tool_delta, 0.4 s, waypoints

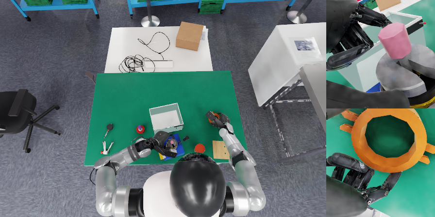R 386 1262 483, -34 91 25, 59 0 81, 82, tips 36 106 138, 48 172 148, 30 99 79, 7 105 80, -18 110 73. L 31 1128 262, 28 95 -11, -38 1 -93, 54, tips 85 -117 111, 94 -150 139, 48 -91 76, 27 -99 79, 11 -103 74. Camera 1287, -2 91 42, 100 2 0

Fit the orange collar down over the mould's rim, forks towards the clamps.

R500500500500500500455 L502500501500501500464t500500500i500499500
